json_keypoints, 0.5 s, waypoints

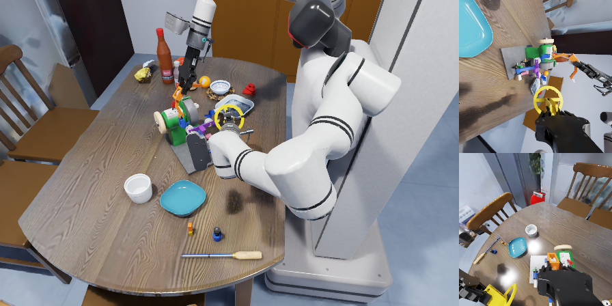R 432 -54 290, 30 35 -89, 64 -77 -9, 24. L 259 49 250, 11 -89 -44, 27 -40 87, 18. Camera 158 725 807, 11 -70 -71, -99 -15 -1
{"right": {"points": [396.3, -95.6, 397.1, 418.1, -36.8, 292.4, 446.0, -70.4, 288.5]}, "left": {"points": [246.0, 155.4, 303.4, 263.9, 40.9, 266.9, 253.5, 56.2, 233.7]}}

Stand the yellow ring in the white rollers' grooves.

{"right": {"points": [397.0, -94.3, 398.1, 426.4, -44.9, 292.3, 439.2, -60.2, 290.6]}, "left": {"points": [269.5, 107.5, 291.1, 317.3, 1.3, 260.4, 301.3, -0.6, 248.6]}}
